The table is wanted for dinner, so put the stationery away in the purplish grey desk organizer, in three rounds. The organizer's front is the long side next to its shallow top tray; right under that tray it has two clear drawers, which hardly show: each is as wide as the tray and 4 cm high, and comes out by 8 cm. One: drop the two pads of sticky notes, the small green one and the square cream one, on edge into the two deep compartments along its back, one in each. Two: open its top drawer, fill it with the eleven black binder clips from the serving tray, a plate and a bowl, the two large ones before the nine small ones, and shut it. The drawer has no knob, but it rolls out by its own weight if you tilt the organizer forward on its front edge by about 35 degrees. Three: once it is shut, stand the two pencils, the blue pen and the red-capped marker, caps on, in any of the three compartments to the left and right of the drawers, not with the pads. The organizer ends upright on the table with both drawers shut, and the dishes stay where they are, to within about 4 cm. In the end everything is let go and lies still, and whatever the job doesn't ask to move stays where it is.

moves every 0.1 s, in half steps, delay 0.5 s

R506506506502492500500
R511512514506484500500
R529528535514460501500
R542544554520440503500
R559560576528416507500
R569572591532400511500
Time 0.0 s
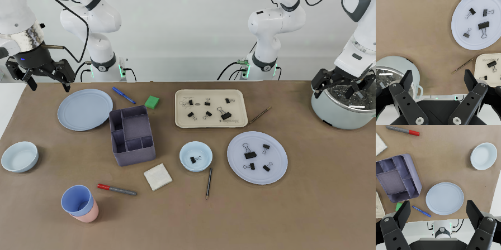C555 R408638374496600505400496501087e400586488 L610647381503600506400503504088e602587496

R572576603533388517481
R570578609533384523481
R566576611529384527482
R562572612525384531500
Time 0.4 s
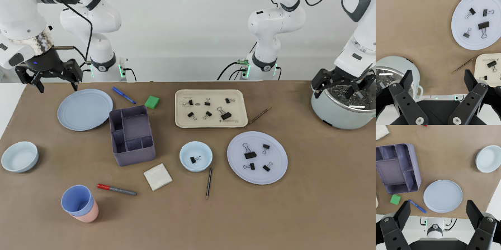C555 R413642377495599510402496481087e401586488 L610647381503600506400503504088e602587496

R560570612519384535500
R558570608513382535500
R558572604505382536500
R554572602501380538500
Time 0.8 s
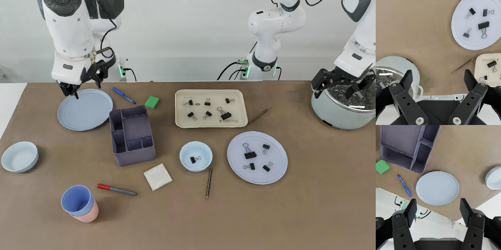C555 R426655390478596520427498432069e404586490 L610647381503600506400503504088e602587496

R552570600495380538500
R550570598489382538500
R550566592483384535500
R549564588479384535500
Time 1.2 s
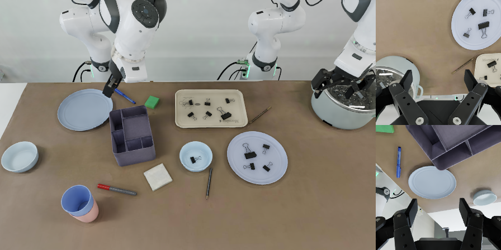C555 R439667405453588510478499403068e407585496 L610647381503600506400503504088e602587496

R543554580477394529500
R537546569477404525500
R528532553477422519500
R522522541479434515500
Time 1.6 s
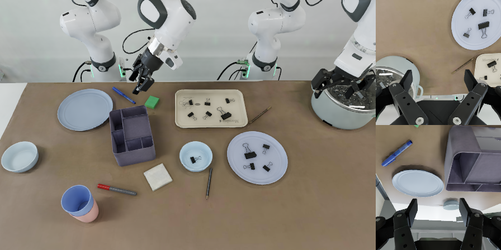C555 R452680419442578476537499407068e406584508 L610647381503600506400503504088e602587496

R513508525484452511500
R507500514486466505500
R500492504490480504500
R498486498492488500500
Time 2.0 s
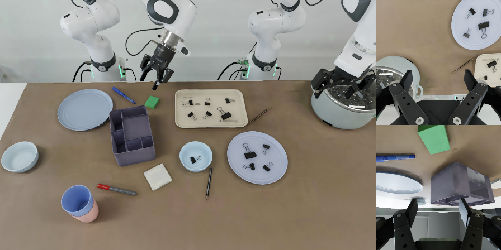C555 R462691432454566440579499439068e402585519 L610647381503600506400503504088e602587496

R496484496492494500500
R496482496492494500500
R496482496494494500500
R494482496494496500500
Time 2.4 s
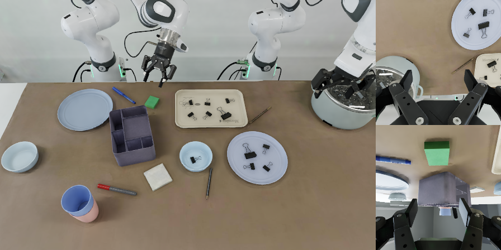C555 R466696437467560427591501459068e398586524 L610647381503600506400503504088e602587496

R494484496494496500500
R494488498
R496492498
R498498498
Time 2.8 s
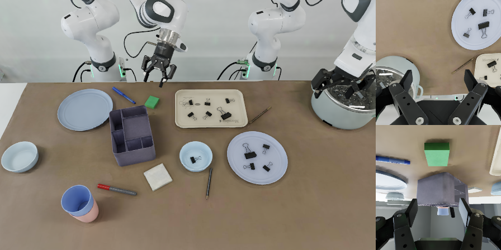C555 R466696438468559426592501461068e398586525 L610647381503600506400503504088e602587496

hold
R502502498
R502504498
R502504498
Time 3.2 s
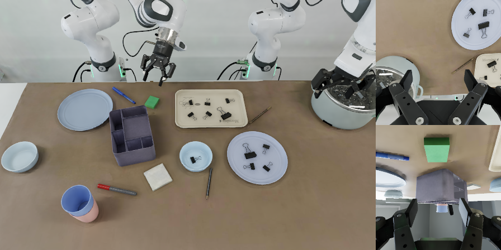C555 R465694437469557424593500463068e396587527 L610647381503600506400503504088e602587496

R502504498
R502502498
R504502500
R504502500
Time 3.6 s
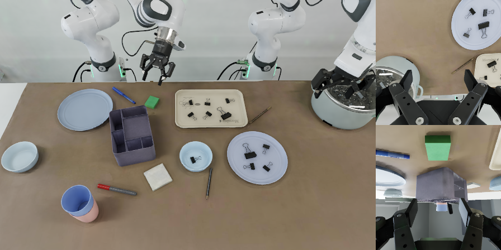C555 R465693437470557423593500463068e395587528 L610647381503600506400503504088e602587496

R504502500
R504502500
R504502500
R504502500
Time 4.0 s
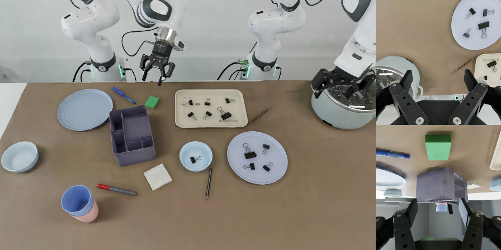C555 R465693437470557424593500463068e395587528 L610647381503600506400503504088e602587496

R504502500
R504504500
R502504500
R500504500
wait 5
R498518500
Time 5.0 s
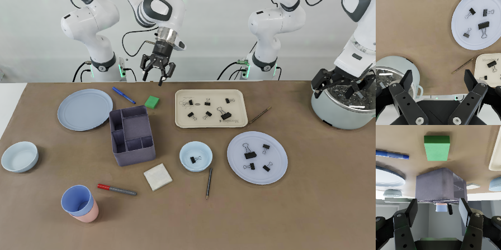C555 R465694437470557424593500463068e396587528 L610647381503600506400503504088e602587496

R498536500
R498572500
R498606500
R496618502
R496620506502504496500
R498598508504504496500
R504572506502502496500
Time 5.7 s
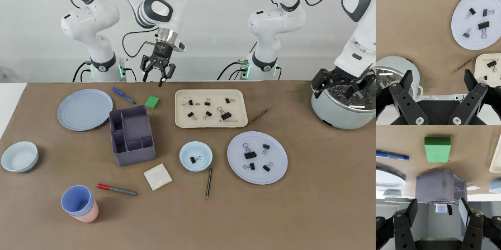C555 R465695437469557424593501464068e398587526 L610647381503600506400503504088e602587496

R506540504
R506516502
hold
R500496500494502496500
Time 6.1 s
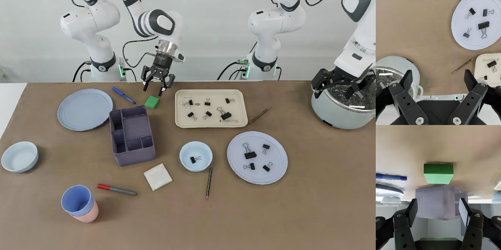C555 R464710436469556423593502464068e408585515 L610647381503600506400503504088e602587496

R498494500494502496500
R496496500494502498500
R496496500
R496498500
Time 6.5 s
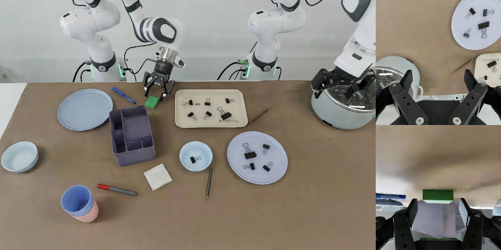C555 R465717437469559425593502464068e413585507 L610647381503600506400503504088e602587496

hold
R496502500
R496502502
R496502502
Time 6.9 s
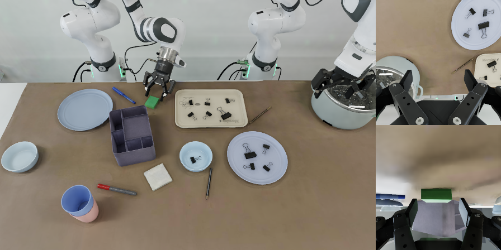C555 R465717437469558424593501463068e414585506 L610647381503600506400503504088e602587496

R496502502
hold
hold
hold
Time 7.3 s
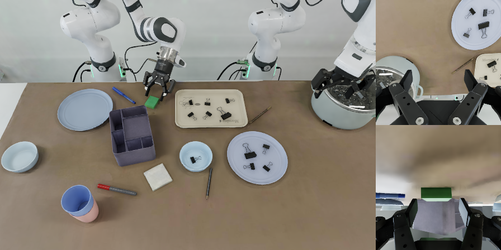C555 R465717437469557424593500463068e414585507 L610647381503600506400503504088e602587496

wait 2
R500504500
R502506500
R502512500
R502518500
R500522500
R500524500
R500526500
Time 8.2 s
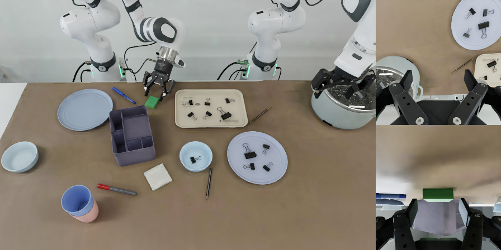C555 R465717437469557424593500463068e414585506 L610647381503600506400503504088e602587496

R502524500
R504524500
R506524500
R506530500
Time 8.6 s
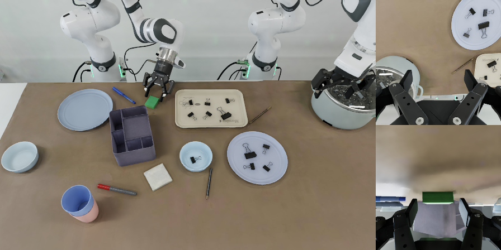C555 R465718437470557423593500463068e415586505 L610647381503600506400503504088e602587496

R506536502506502498500
R500500500500500500500
R500500500
hold
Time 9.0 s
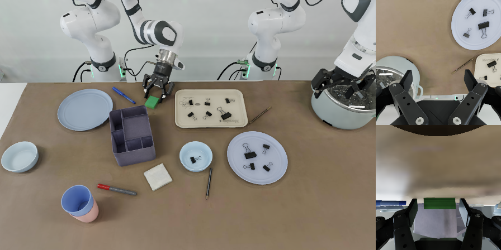C555 R464720437470556423593500464068e416586502 L610647381503600506400503504088e602587496

hold
R502496504
R504492508
R504492508
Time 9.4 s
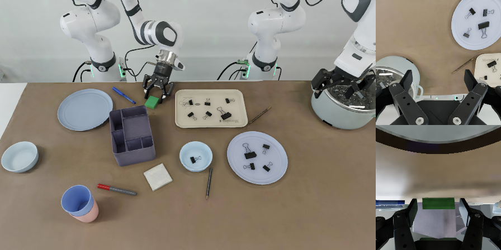C555 R464720436470554421593499464068e417586501 L610647381503600506400503504088e602587496

R502492508
R502492506500500500460
R500492506500502500460
R500492506500502500460
R500498506502502498460
R500498506502502498460
R502498506502502498460
R502498506502500500460
R502498504
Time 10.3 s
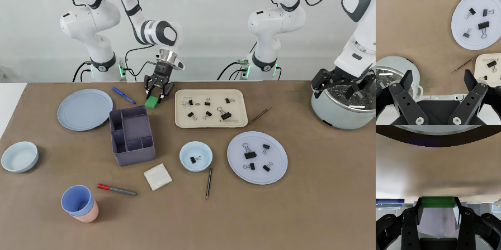C555 R465719436470553421594500465047e417586502 L610647381503600506400503504088e602587496

hold
hold
hold
hold
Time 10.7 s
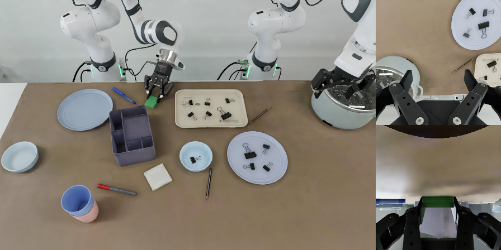C555 R465719437470554421593499464044e417586502 L610647381503600506400503504088e602587496

hold
hold
hold
hold
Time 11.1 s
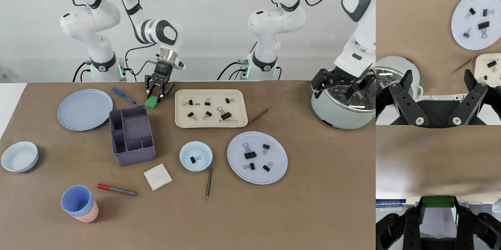C555 R465719437470554422593499464044e416586503 L610647381503600506400503504088e602587496

hold
hold
hold
hold
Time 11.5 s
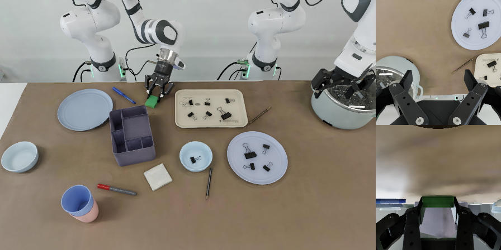C555 R465719437470554422593500464044e416586503 L610647381503600506400503504088e602587496

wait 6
R500482500
R500464500
R496422496504504496490
R492386490508506494490
R477358467525516485490
R464344449537526475490
R451360432549536464490
R445386426556540458490
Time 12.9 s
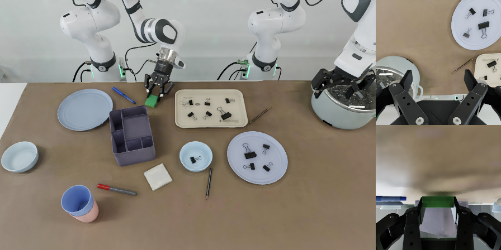C555 R465717437469555423593501463044e414586506 L610647381503600506400503504088e602587496

R447422424560544456490
R449450424562546456490
R449472422562548456490
R449482420562550454490
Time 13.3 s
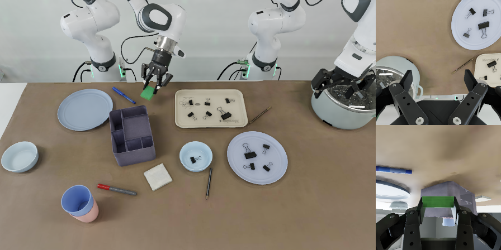C555 R462699433466569436588501453044e399586522 L610647381503600506400503504088e602587496

R449492416560550452490
R447500414558550450490
R447510410556550448490
R445516410554548446490
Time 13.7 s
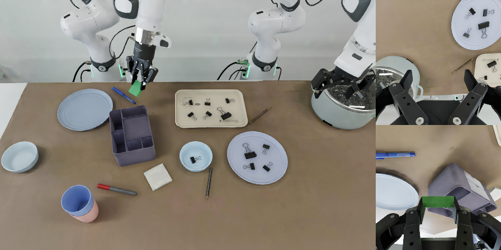C555 R454683423479592466577494436044e387587526 L610647381503600506400503504088e602587496

R447524412548546448490
R447528414544544448490
R457538428538536457490
R462546440531530465490
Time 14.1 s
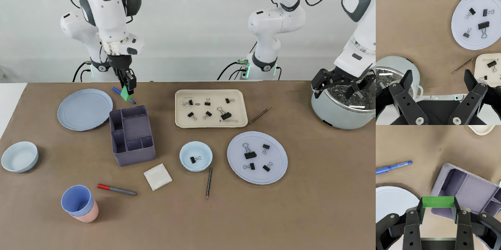C555 R447678412507600494558491419044e386586519 L610647381503600506400503504088e602587496

R475556461525518481490
R487560477520510493490
R494552490518504503490
R496540494516502505490
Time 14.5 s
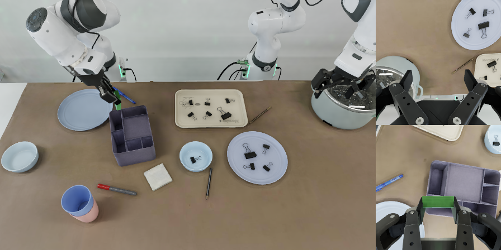C555 R440677400541591508536492407044e387585509 L610647381503600506400503504088e602587496

R494546494514502507490
R494556494512502504490
R494578494512500506490
R492598494512502506490
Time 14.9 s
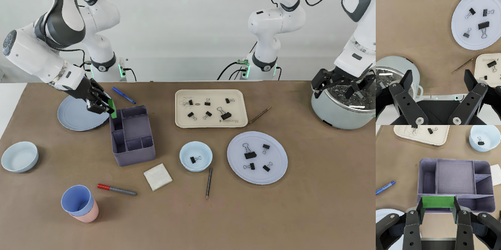C555 R436681395555583509525493404044e389584502 L610647381503600506400503504088e602587496

R490598496512502506490
R490590498512502506490
R490568500512502506490
R490550500512502506490
